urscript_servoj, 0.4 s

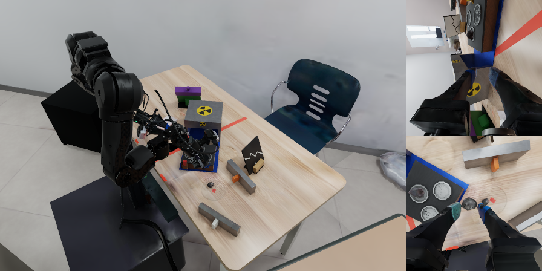R joints -18 16 -5 110 13 -24 -59, 238 -192 95, 48 -11 -87, -20 -98 1, 30. L joints 2 -44 58 85 62 20 -1, 209 59 78, 61 -68 -41, -31 26 -91, 22. Camera -124 -718 825, 41 61 -68, 83 -56 0
servoj([-0.3108, 0.2855, -0.0954, 1.9154, 0.2187, -0.4144, -1.0247]) # right
rq_move(172) # right
servoj([0.0435, -0.7637, 1.0156, 1.4750, 1.0765, 0.3449, -0.0198]) # left
rq_move(195) # left

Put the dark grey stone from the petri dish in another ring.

servoj([-0.2816, 0.1295, -0.3662, 1.8819, 0.0004, -0.4205, -1.0554]) # right
rq_move(253) # right
